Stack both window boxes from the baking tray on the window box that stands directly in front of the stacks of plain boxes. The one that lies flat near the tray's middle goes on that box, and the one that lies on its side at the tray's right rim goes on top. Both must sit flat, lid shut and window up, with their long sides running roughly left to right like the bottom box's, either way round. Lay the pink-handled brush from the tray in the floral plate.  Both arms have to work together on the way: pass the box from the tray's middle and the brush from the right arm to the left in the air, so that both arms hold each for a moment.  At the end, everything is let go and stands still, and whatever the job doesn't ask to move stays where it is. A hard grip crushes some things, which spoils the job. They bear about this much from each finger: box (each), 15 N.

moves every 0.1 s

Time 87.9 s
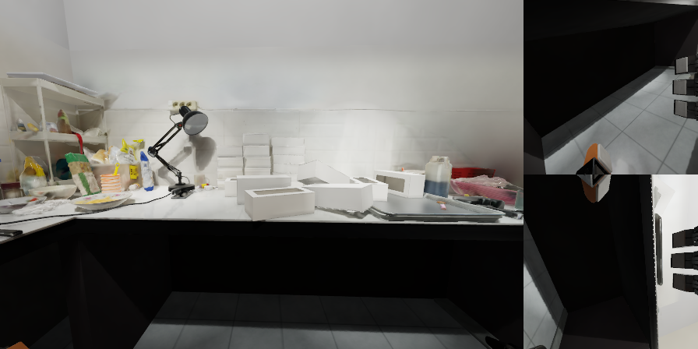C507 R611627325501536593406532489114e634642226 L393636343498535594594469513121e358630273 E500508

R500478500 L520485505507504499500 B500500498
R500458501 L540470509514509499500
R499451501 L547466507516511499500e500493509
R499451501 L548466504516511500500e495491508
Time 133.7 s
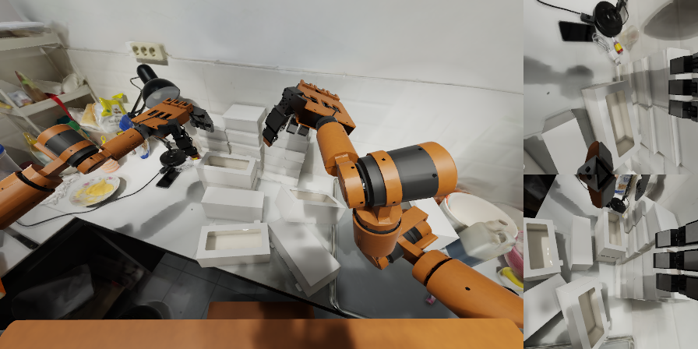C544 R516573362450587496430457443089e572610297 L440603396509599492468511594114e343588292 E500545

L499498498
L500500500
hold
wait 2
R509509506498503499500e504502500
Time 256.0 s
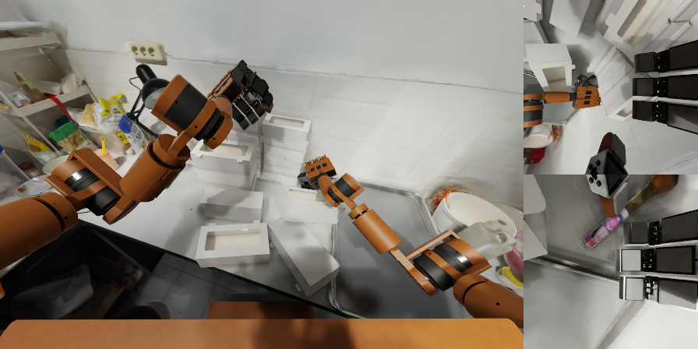C545 R572676402529588462418502442019e605626287 L502565388577563494450566557046e420583310 E500545

R500502499499500500483
R501502498
hold
hold
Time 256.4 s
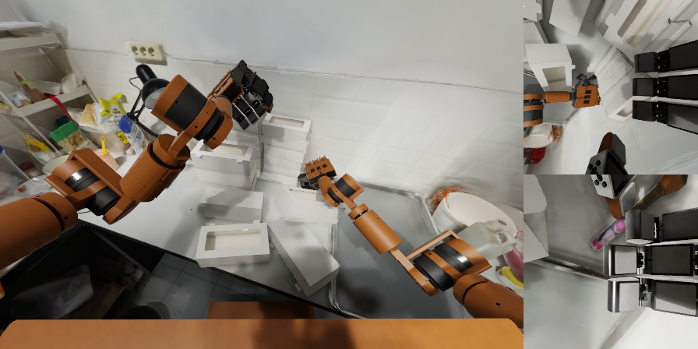C545 R572677401528588461418501442000e605626287 L502565388577563494450566557046e420583310 E500545

hold
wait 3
R500494500
R500487500
R500485500500500500525
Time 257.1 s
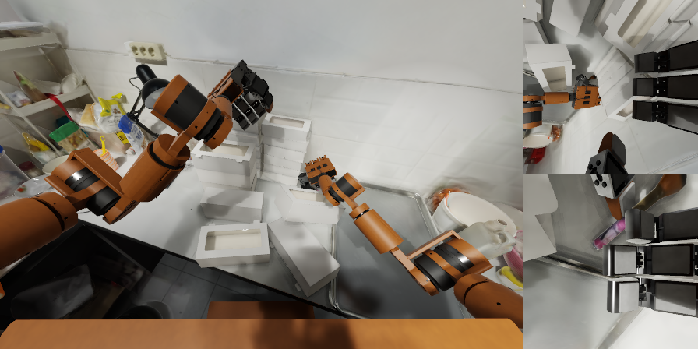C545 R572675400529587460418501442008e606626287 L502565388577563494450566557046e420583310 E500545

R500486501500500500525
R498489499501499504525
R497491498501497507513
R499495499500498505500
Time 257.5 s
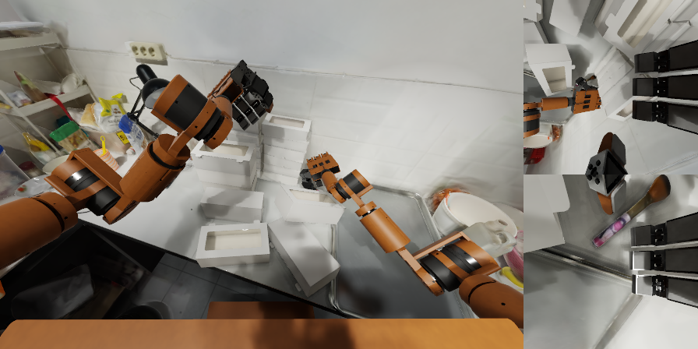C545 R571670400525589461420497441041e609625287 L502565388577563494450566557046e420583310 E500545

hold
hold
hold
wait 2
R500504500500501499500
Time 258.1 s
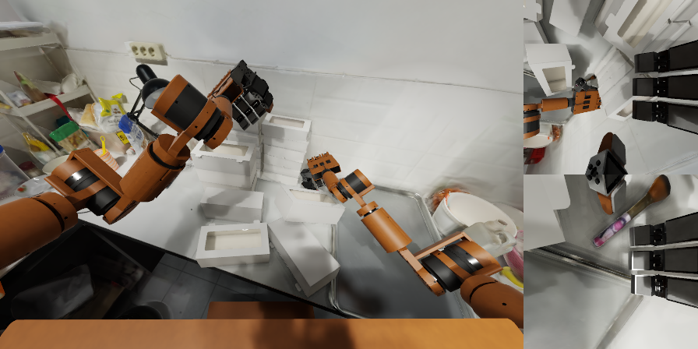C545 R572670400524589461419496441041e609625287 L502565388577563494450566557046e420583310 E500545

R500507500
R500507500500501498500
R500506500
R499504500
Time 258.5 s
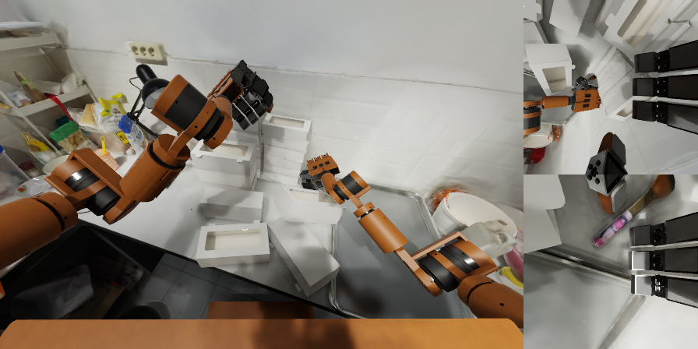C545 R572672400525589461419498442041e608626287 L502565388577563494450566557046e420583310 E500545

R500504500500500500496
R500505500
R500505500
R500503500
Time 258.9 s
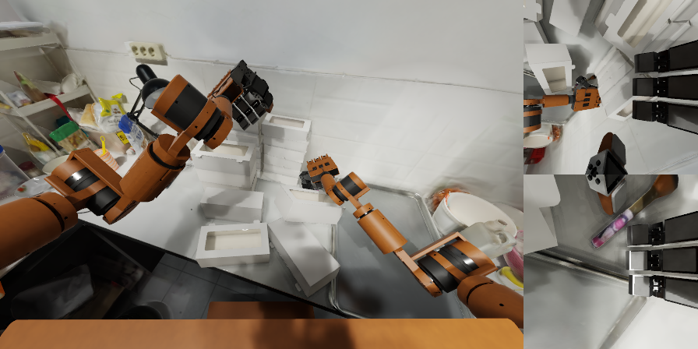C545 R572674401525589461419498442036e608626286 L502565388577563494450566557046e420583310 E500545

R500503500500500500495
R500504500499500500495
R499504499
R499503499
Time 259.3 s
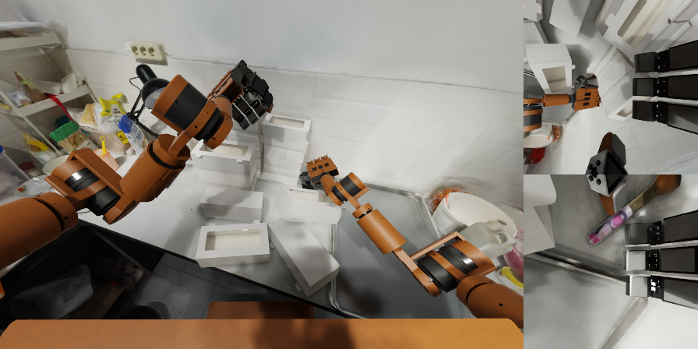C545 R572675401526588461419498442030e607626287 L502565388577563494450566557046e420583310 E500545

R500502500
R500503500
R499503500
R499503500
